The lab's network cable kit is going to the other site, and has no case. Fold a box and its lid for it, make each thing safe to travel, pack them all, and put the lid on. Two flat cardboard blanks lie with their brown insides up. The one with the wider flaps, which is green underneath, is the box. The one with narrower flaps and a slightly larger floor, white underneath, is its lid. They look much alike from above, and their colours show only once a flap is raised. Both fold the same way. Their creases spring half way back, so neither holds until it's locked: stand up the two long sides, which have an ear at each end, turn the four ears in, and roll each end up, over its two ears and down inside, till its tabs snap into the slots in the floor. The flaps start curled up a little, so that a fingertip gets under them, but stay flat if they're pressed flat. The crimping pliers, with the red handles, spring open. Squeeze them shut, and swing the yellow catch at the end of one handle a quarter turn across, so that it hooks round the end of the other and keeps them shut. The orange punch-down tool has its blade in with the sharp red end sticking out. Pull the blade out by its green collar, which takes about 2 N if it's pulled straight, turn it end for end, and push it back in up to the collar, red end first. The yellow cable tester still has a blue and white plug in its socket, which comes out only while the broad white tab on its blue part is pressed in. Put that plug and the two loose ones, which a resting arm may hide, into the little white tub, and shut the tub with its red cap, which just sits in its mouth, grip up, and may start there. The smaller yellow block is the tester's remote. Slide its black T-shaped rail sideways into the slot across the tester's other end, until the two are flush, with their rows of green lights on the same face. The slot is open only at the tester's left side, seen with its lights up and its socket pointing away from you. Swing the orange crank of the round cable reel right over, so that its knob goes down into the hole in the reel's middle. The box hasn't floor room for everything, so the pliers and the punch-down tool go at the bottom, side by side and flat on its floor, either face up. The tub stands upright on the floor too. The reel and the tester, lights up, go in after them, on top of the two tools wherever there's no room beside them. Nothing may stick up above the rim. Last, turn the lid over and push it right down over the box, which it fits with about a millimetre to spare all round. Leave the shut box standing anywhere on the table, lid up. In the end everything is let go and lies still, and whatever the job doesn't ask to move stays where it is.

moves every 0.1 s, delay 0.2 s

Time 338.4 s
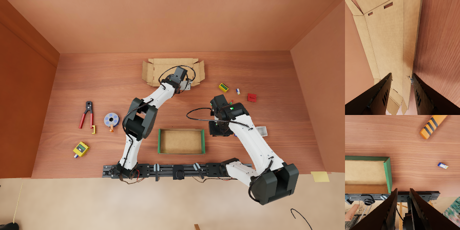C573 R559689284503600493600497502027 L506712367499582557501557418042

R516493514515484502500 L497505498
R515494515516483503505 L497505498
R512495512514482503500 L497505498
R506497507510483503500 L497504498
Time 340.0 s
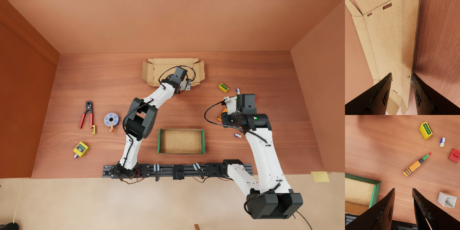C573 R570682302495593536598496521035 L506713366500583556501556417042

R491503491499493503500 L497502499
R491503492499493503500 L497502499
R491504492499493503500 L498501499
R490504492499493503500 L499501499
R490504492499493503500
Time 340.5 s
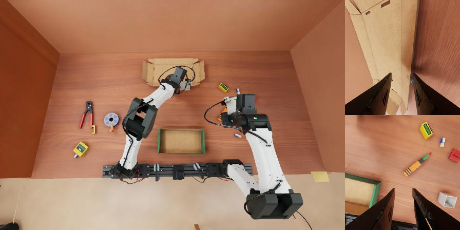C573 R570682302495593536598497522035 L506713366499583556501556417042

R491504492499493503500
R491503492499493503500
R491504491499493503500
R491503492499493503500
R491503492499493503500
R491503492499493503500
R491503492499493503500
R491503492499493503500 L497499504500499499487
R492503493499494502500 L494498507500498499487
R494502495499496501500 L495491507501498498484
R497502496 L499484506502498498490
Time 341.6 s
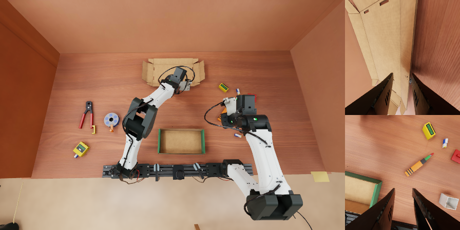C573 R569683301493593536597498525035 L505714366499584555501555416033

R498502496 L503483506503499498483
R498502496 L505482507504499498487
R498501497 L506481508505499497489
R498501497 L506481508505499497494
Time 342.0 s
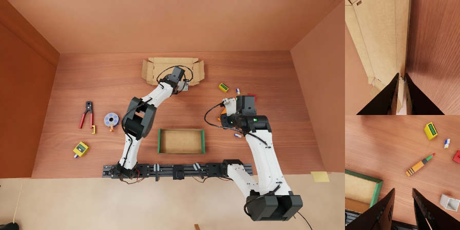C573 R569683301492593536597499526035 L502715365498585553502553415010

R498502497 L506481508505499497494
R498501497 L506481508505499497494
R498501497 L506481508505499497495
R498501497 L507483495502499497495
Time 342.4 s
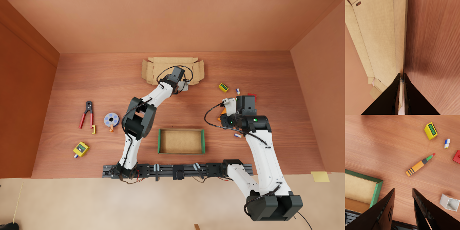C573 R569683301492593536597499526035 L502715365498585553502553415007

R498501497 L508486481498499497495
R498501497 L507488469495499498495
R498501498 L509493459492500498495
R498501498 L510497453491500498495
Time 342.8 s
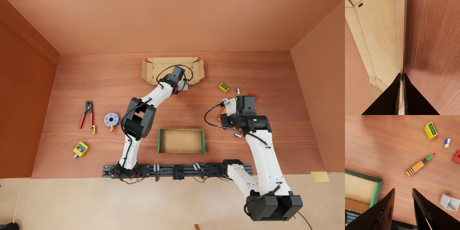C573 R569683301492593536597499526035 L502713364498585552504552415006

R499501499 L509498449489500498496
L507498453490500498496
L507496454490500497496
L506497451489500498496
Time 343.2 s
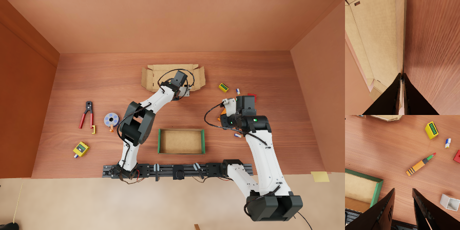C573 R569683300491593535596499526035 L504713351497590544504544410005

L506497453489500498496
L507498452490500497496
L506499450489500498496
L506499455489500498496
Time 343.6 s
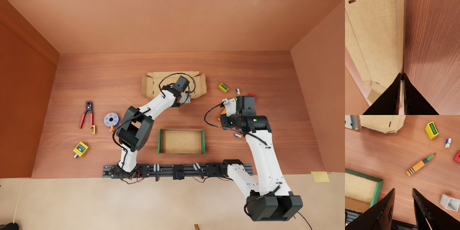C573 R568683300491593535596499527035 L505712338497594534504534406005

L507499455489500497496
L505500452488499498496
L504500459490499498496
L506500458490499497496
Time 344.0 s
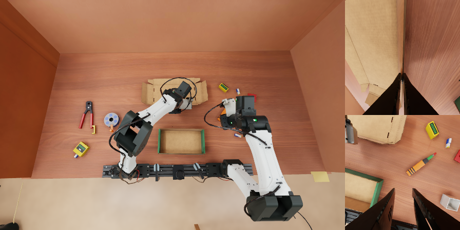C573 R568683300491593535596499527035 L506711324497597523505523403005

L504501457489500498496
L503500458489500498496
L504500463491500498496
L503500466492500498496
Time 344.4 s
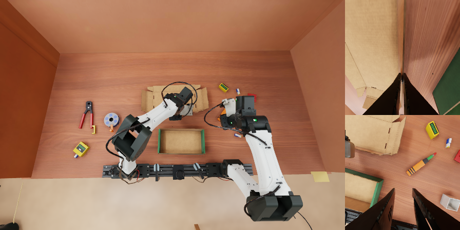C573 R568683300491593535596499527035 L506711315497599516506516401005

L503500468492500498496
L502500471492500498496
L502500475493500498496
L501500476494500499496
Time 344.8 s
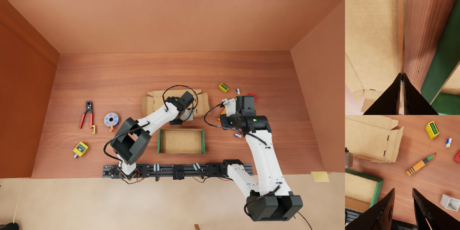C573 R568683300491593535596499527035 L507711308498599510507510401005

L501500479495500499496
L501500482496501499497
L500500485496501499497
L500500486496501499514
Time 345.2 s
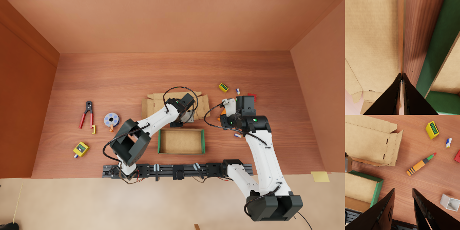C573 R568683300491593535596499527035 L508712304498600507508507401005

L500500487496501499513
L500500487497501499509
L499500489
L498500489
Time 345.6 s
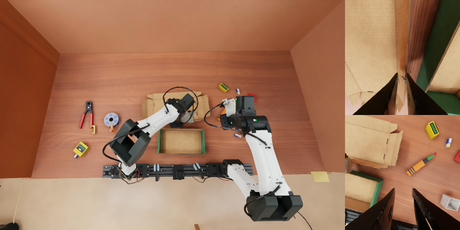C573 R568683300491593535596499527035 L508712303500600505508505400016

L498499490
L500501492499502501500
L502502495499503501500
L503503497499504501500
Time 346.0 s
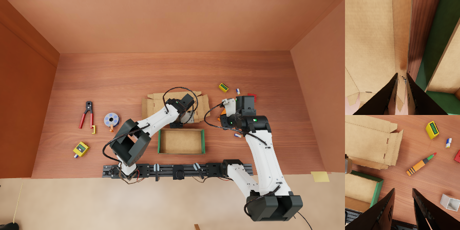C573 R568683300491593535596499527035 L508712303499600505508505400016

L503503497499504501500
L503503497499504501500
L502503497499504501500
L502503496499504501500
L502503497499503501500
L502503497499503501500
L502503497
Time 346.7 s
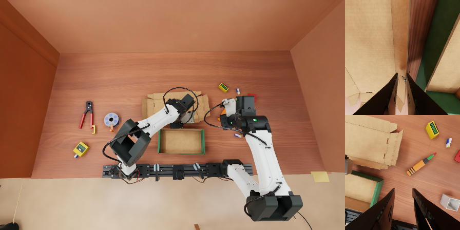C573 R568683300491593535596499527035 L508712303499600505507505400016

L502503497
L501503497
L501503497
L501503498
L501503498
L501503498
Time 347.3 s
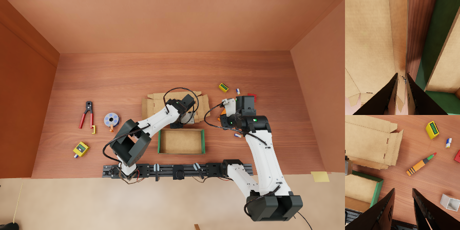C573 R568683300491593535596499527035 L509712302499600505506505400016

L501503498
L501503498
L500502499
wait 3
L496487501501499499500
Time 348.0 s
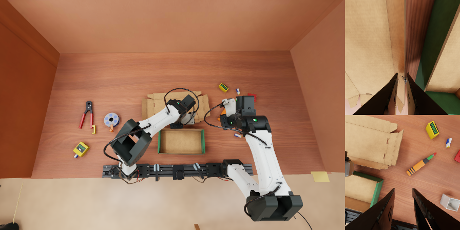C573 R568683300491593535596499527035 L509713302499600504505504400016

L491474502
L488462504502498497495
L489451508505498494495
R493500506500495502505 L484460507506494493494
R485500513501491504505 L478475503506491494500
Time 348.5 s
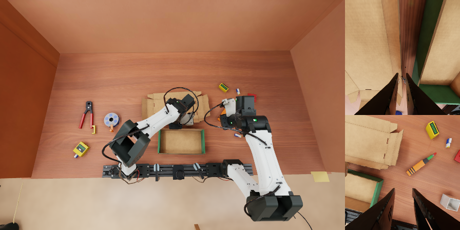C573 R568683300491593535596499527035 L506708300496600501504501400013

R479499519502487505500 L471490495503489496500
R477494524504485506500 L466499489501488498500
R472491530506482507500 L470500491503483495500
R468491536507479509500 L473498492505479493500
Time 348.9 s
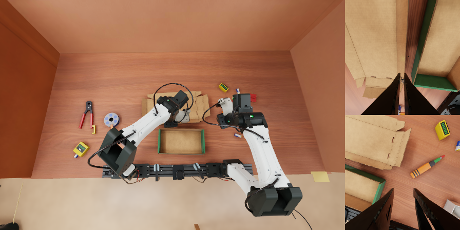C573 R564686302485594531594503535039 L500701301500600506510506401007

R474491528507483507500 L480497494504481494500
R473492527506482508500 L481497494505479494494
R469491531507481508500 L481500494506477494494
R475491528507484507500 L482500494505480495500
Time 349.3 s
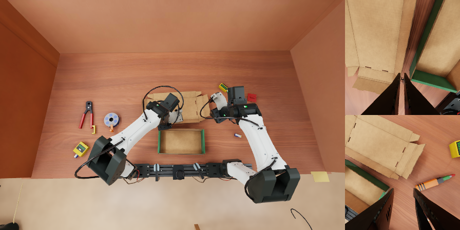C573 R556687310472592528585509552039 L493701300504599512527510404000

R473492527506483508500 L481499495506479495500
R470491531507481509500 L479501496507476495500
R474491529507484507500 L480501496505479496500
R472493527507482508500 L480500496506478496500
